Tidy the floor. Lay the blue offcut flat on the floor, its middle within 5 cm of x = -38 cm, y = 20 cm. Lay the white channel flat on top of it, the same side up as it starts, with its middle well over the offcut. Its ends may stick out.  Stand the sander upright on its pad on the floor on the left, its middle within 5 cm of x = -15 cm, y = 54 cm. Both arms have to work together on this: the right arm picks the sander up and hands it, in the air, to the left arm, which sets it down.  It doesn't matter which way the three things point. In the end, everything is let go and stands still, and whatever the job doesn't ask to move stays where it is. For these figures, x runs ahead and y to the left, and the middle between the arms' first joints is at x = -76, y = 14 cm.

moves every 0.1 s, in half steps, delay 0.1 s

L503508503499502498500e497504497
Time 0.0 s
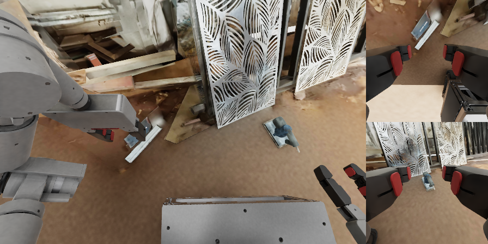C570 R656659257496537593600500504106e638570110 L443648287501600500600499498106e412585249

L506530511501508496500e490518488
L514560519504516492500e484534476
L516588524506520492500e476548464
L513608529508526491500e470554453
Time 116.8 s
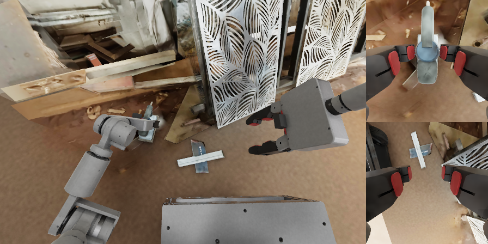C570 R574652289479598502507499600106e652518256 L446718328508593536598499480059e422623221

L500506500
L500506500
L500504500
L500504500
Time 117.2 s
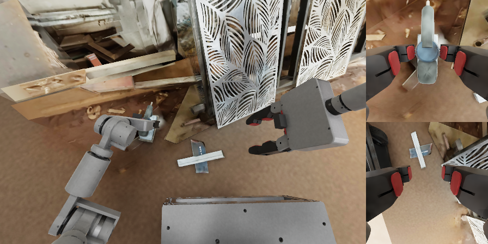C570 R574652289479598502507499600106e652518256 L446718328508593536598499480058e422624221

L500506500
L500506500
L502506499500500500460
L500506500500500500460
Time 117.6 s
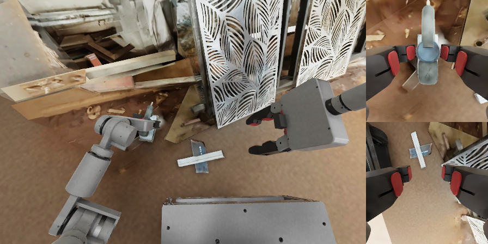C570 R574652289479598502507499600106e652518256 L446719328508593537598500479054e422624221

L500504500500500500460
L499504498500498500461
L499506498500498500461
L501508497500500500461
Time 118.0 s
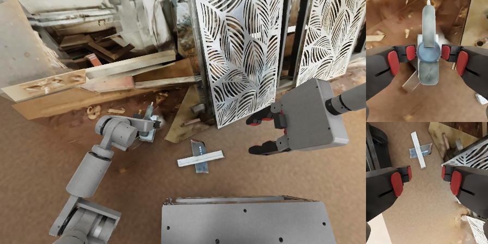C570 R574652289479598502507499600106e652518256 L445720329508593537598500479051e422624221

L499506498500500500462
L502506499499498498464
L502508499499498498465
L501508497500500500466
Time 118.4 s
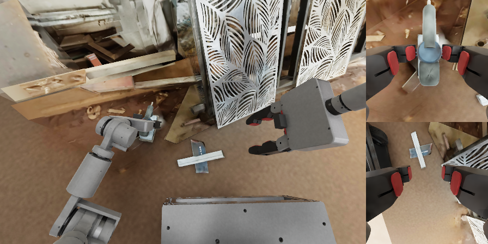C570 R574652289479598502507499600106e652518256 L445720329508592537598500479045e422624220

L499506498500500500468
L499504498500500500469
L499504498500500500470
L500500500
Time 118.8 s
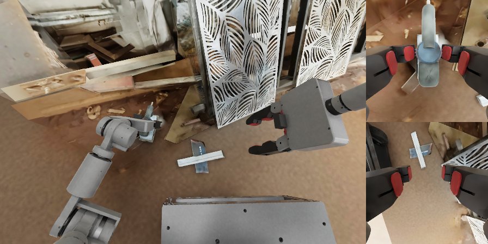C570 R574652289479598502507499600106e652518256 L446721329508592538598500479042e423624220

L500500500
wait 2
L499502498500500500540
L499502498500500500540
L499502498500500500540
L499502498500500500534
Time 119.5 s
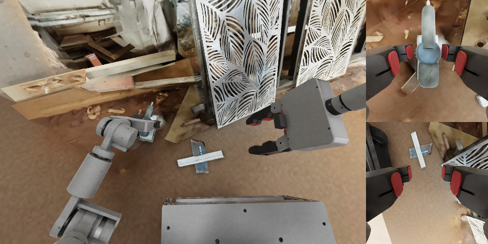C570 R574652289479598502507499600106e652518256 L446720330508592538598500479077e423624220

L500500500500500500539
L500500500500500500516
hold
hold
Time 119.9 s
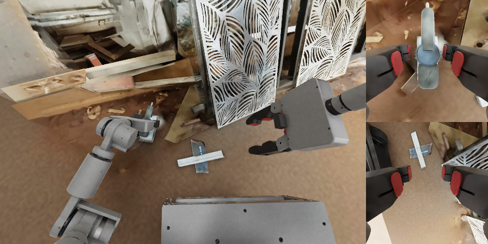C570 R574652289479598502507499600106e652518256 L446720330509592538598500479106e423624220

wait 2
L498476488
L495450477
L491422465
L489406457
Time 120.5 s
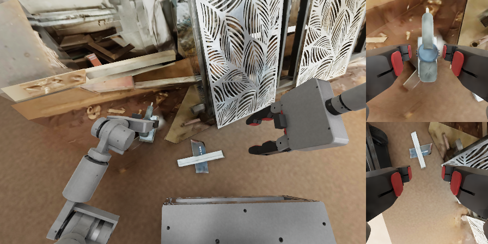C570 R574652289479598502507499600106e652518256 L446712327509592539598500479106e420624218

L489398453
L489396453
L493440473
L496484493
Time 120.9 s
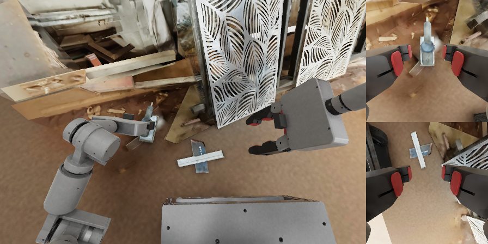C570 R574652289479598502507499600106e652518256 L444692318509592539598500479106e416623217

hold
hold
hold
hold
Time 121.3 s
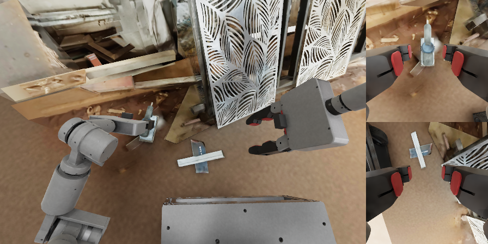C570 R574652289479598502507499600106e652518256 L444691318509592539598500479106e416622218

hold
hold
hold
hold
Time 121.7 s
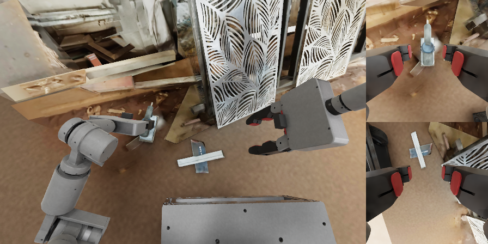C570 R574652289479598502507499600106e652518256 L444691318509592539598500479106e416622218

hold
hold
hold
hold
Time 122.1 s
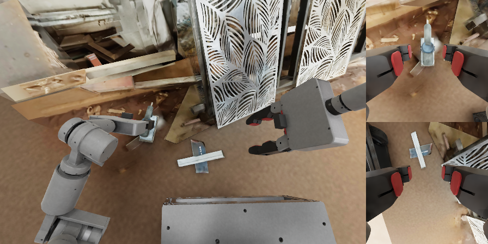C570 R574652289479598502507499600106e652518256 L444691318509592539598500479106e416622218

done
